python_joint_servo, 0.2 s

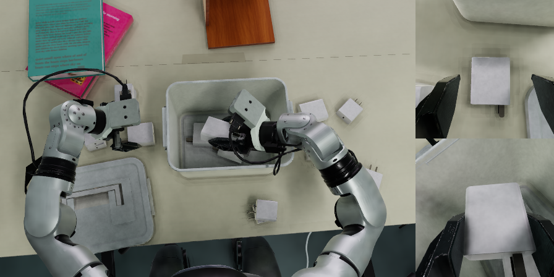R joints -61 -51 31 5 64 55 33, 319 -27 119, 24 80 -54, 83 -46 -32, 49. L joints -75 53 -57 36 -27 9 -76, 349 147 66, 7 -58 -81, -100 -9 -2, 67. Camera 78 7 918, 28 -1 -96, -5 -100 0
right.servo_j([-1.072, -0.888, 0.542, 0.089, 1.119, 0.953, 0.582])
right.gripper.move(0.049)
left.servo_j([-1.303, 0.919, -0.997, 0.623, -0.469, 0.160, -1.319])
left.gripper.move(0.067)

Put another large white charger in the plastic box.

right.servo_j([-1.139, -0.803, 0.614, 0.176, 1.044, 0.940, 0.612])
right.gripper.move(0.034)
left.servo_j([-1.288, 0.907, -1.005, 0.653, -0.460, 0.144, -1.315])
left.gripper.move(0.068)
